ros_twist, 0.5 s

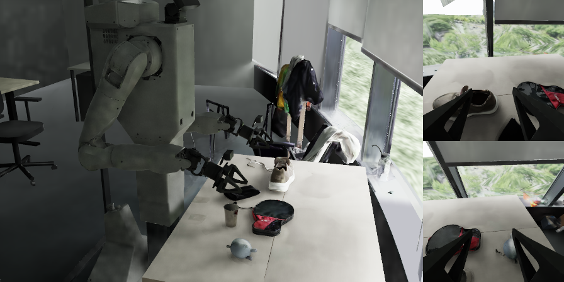R 453 -238 239, 93 3 -36, 2 -100 -3, 75. L 443 237 234, 93 -1 -36, -1 -100 0, 75. Base. Camera 828 -1558 910, -33 88 -34, 94 35 0

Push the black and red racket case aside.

right_twist: {linear: {x: 0.025, y: 0.044, z: -0.047}, angular: {x: -0.17, y: 0.17, z: 0.62}}
right_gripper: {position: 0.000}
left_twist: {linear: {x: 0.011, y: -0.079, z: -0.049}, angular: {x: 0.10, y: 0.26, z: -0.46}}
left_gripper: {position: 0.000}
cmd_vel: {linear: {x: 0.000, y: 0.000}, angular: {z: 0.000}}
